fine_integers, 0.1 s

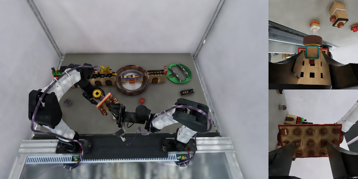R 152 90 195, 11 99 2, -18 0 98, 78. L 217 147 145, -20 -38 -91, 74 -66 12, 41. Camera -184 -23 902, 54 -2 -84, -2 -100 2
15198,9040,19461,-666,20660,20818,7789,21667,14730,14540,25937,11198,-4872,4129

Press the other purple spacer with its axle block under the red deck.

15207,9021,19433,-701,20682,20890,3702,21325,15375,16059,25957,11269,-5221,4654
